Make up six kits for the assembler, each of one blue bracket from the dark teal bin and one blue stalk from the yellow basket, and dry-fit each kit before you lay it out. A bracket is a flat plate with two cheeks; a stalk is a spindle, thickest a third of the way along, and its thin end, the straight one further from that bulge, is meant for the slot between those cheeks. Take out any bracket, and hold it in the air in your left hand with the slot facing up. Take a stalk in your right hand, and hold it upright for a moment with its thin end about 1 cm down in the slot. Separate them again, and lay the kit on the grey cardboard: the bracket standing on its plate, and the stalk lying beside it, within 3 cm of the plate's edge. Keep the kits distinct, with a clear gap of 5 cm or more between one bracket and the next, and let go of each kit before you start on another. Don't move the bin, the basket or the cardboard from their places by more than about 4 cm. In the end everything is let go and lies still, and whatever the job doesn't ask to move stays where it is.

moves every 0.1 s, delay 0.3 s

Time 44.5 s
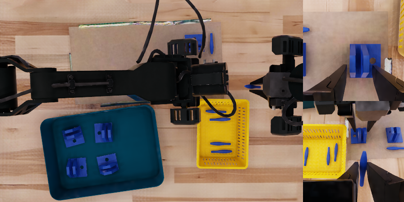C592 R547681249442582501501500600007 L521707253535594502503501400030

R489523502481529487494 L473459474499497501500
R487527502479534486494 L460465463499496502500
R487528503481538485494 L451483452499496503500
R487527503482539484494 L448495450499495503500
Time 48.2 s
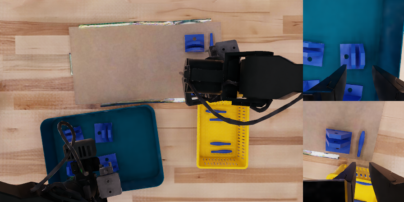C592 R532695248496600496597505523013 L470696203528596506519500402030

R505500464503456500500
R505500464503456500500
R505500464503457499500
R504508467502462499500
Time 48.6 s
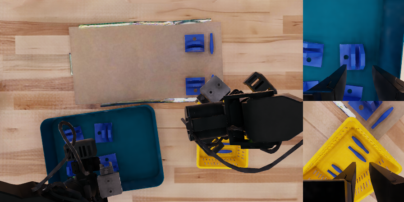C592 R535691232497600498567503574013 L471697203528596506519500402030

R503516472502467499500
R502526483501479499500
R501531492501489500500
R501523498500497500500
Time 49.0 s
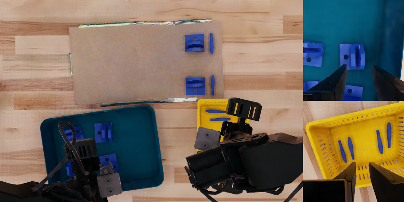C592 R539693218499600500516500599013 L470697203528596506519500402030

R500512500
R500503500
hold
hold
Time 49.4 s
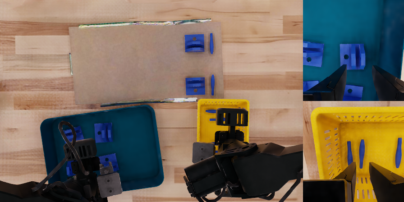C592 R539702215499600500502500600013 L470697203528596506519500402030

hold
R500506500 L500505500
R498510500 L500510500
R496517500 L500517501
R495520500 L500520501500499500500
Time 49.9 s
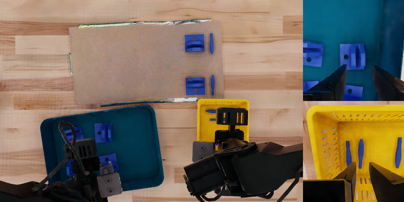C592 R539703215499600501502499600013 L470697203528596506519500402030

R497517500 L500517500
R498511501 L500511499
R499505500 L500505500
R499502500 L500502501
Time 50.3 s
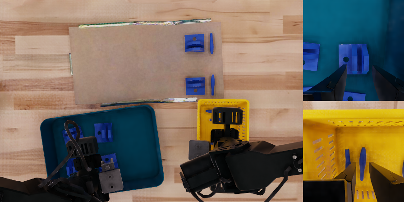C592 R538710215499600501502499600013 L470704203527596506520501402030

R500501500501499500487 L500501500500500500479
R500500500501499500487 L499501500500500500479
R500500499500500500494 L500500500500500499488
R500500500500500500494 L499501500500500500490
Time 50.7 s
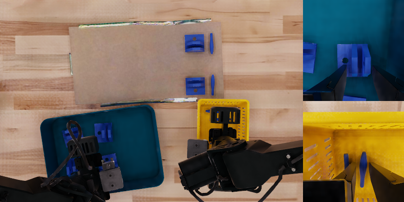C592 R538712215499600501502499600010 L470706203527596506520501402026

R500501500500500500494 L500500500500500500490
L500500500500500500490
hold
hold
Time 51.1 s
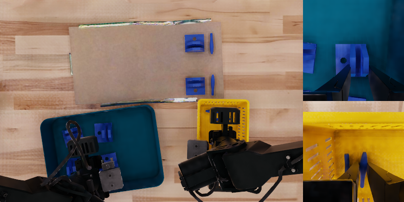C592 R538712215499600501501499600007 L470706203528596506520500402020

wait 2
R500492500 L500492500
R500485500 L499483501
R498463500500500502494 L505463506
R498446501500500503494 L508449511500502500490
R490436507500500514494 L521440529500505499490
R484436513500499523494 L530441544501508499490
R476438518500499535494 L536454553501508499490
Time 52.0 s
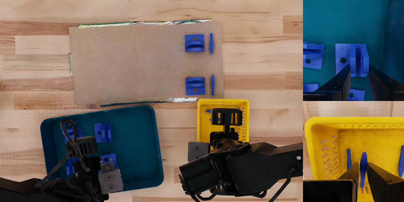C592 R537702215498600501502499600007 L471696204528596506520500402020

R473440522501499541494 L536466553500509499490
R471459524502499544494 L536484553500509499490
R471476524502499544494 L536494553501509499490
R471490524501499544494 L526499537501506499490
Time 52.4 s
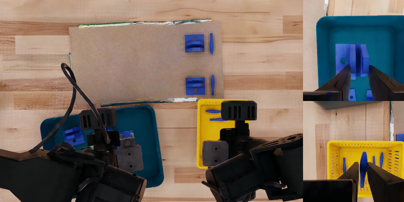C592 R530677221463593500500500600007 L483676222528596504511501401020

R471493524501499544494 L517498523500504499490
R474496523501500542494 L507499508
R476495522501500541494 L502499502
R483496516501500530494
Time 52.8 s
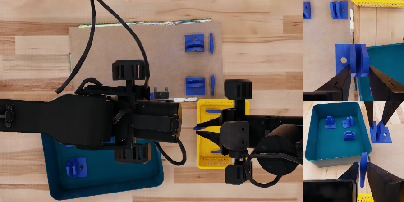C592 R517668230416555500499499600007 L494674240528596501501501400020

R490497511501500521494
R495500504500500509494
R499500501500500503494 L501498500
hold
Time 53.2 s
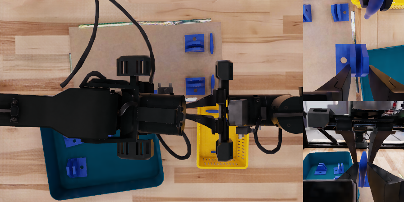C592 R507666237400508500500498600007 L495674241528596500499500400020

hold
hold
hold
hold
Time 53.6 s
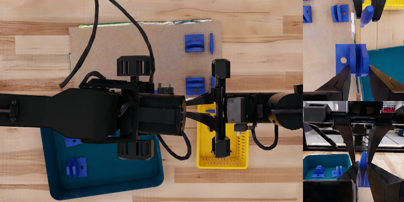C592 R506666238400504500500498600007 L495674241529596500499500400020

R496500502
R492499502
R487500503
R484500502
R486500501
R488501500
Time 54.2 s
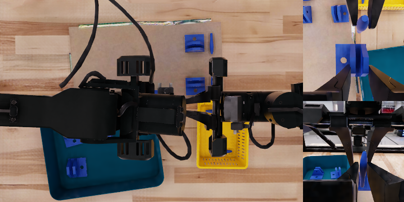C592 R504666239400504500500499600007 L495674241529596500499500400020

R489501500
R489500500
R493500500
R496501500
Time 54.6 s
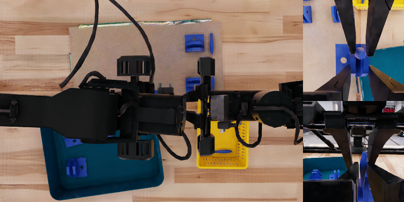C592 R499666239400504500500499600007 L495674241529596500499500400020

hold
hold
hold
hold
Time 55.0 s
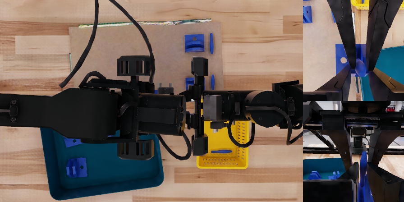C592 R497666239400504500500499600007 L495674241529596500499500400020

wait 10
R509498500
R518496499
R533494500 L500501502
R542494500 L499503503
R541501508499501492494 L499520520
R536507515498502485494 L498535539500499500490
